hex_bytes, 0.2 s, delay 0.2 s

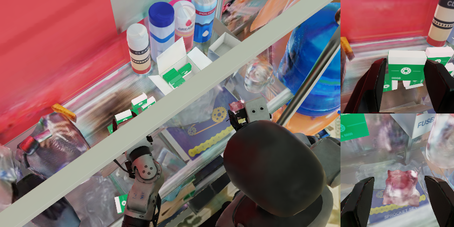R 182 925 405, -29 48 83, 94 0 34, 54. L -109 870 356, -38 26 89, 92 -2 40, 40. Camera 959, 0 92 39, 100 0 0

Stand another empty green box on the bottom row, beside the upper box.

8008008008008008005357FF80D84090586B7BE936
